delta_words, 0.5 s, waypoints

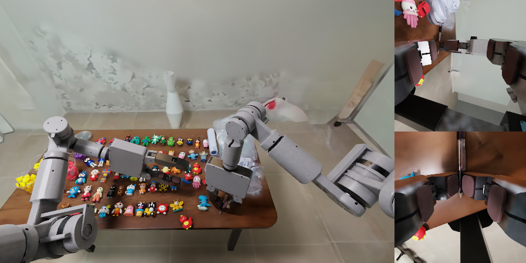R 103 794 373, 0 100 -2, 89 -1 -45, 16. L -62 632 430, 94 32 -11, 32 -95 -3, 102. Base. Camera 801, 0 68 73, 100 1 0

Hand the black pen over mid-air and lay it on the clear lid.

R right 3 up 57 near 2 ccw 7 close 1 L right 0
